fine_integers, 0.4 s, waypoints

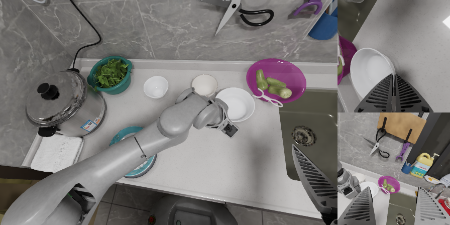R 455 -242 369, 92 -8 -37, 6 -93 35, 118. L 642 -83 47, 35 -29 -89, -68 57 -46, 5. Camera 357 1 694, 39 20 -90, 16 -98 -15
45488,-24170,36875,23774,3677,15797,11829,64238,-8318,4719,-12218,25984,-6242,485

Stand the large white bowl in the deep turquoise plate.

45488,-24170,36875,23774,3677,15797,11827,63377,-7006,5324,-12161,26056,-6234,0
